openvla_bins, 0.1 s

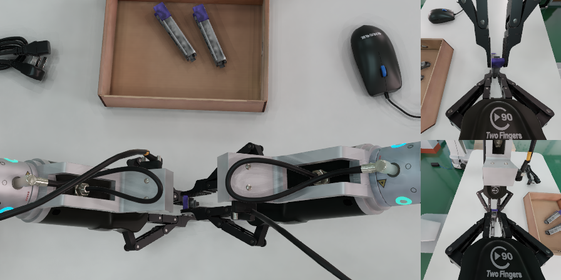R -24 78 729, -76 17 63, -1 -97 24, 17. L -28 98 809, 68 18 71, 0 97 -25, 16. Camera 847, -1 -25 -97

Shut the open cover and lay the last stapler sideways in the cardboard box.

132 128 128 128 128 128 38 127 128 129 128 128 128 0
